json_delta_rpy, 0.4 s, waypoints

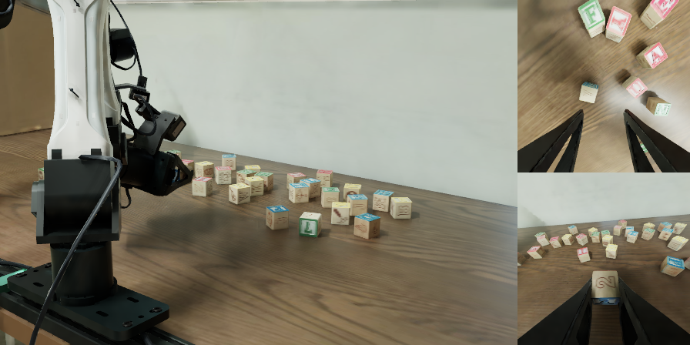R 337 -62 76, 94 2 -35, -1 -100 -7, 30. L 482 285 85, 13 -13 -98, -62 -78 2, 53. Camera -368 -766 341, 77 59 -25, 61 -79 1

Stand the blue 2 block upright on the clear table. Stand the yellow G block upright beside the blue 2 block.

{"right": {"position": {"x": -5.0, "y": -3.9, "z": -16.0}, "rotation": {"roll": -4.8, "pitch": 0.5, "yaw": 0.5}, "grip": 0.19}, "left": {"position": {"x": 18.9, "y": 22.0, "z": -10.6}, "rotation": {"roll": -0.5, "pitch": -1.2, "yaw": -15.0}, "grip": 0.55}}
